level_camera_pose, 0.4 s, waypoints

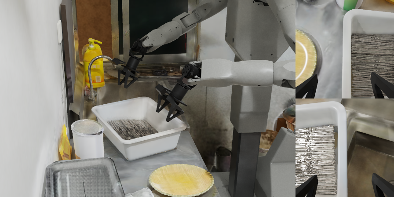R -126 695 1928, -43 84 -35, -45 14 88, 75. L 66 687 1535, -55 82 -16, -47 -15 87, 75. Base. Camera 910, 0 37 93, 100 0 0
R468674732457584465455514588075 L516672634445582484453485587075 B500500500

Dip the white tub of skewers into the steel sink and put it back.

R466672733456583466456513589076 L517672633445582483453486587076
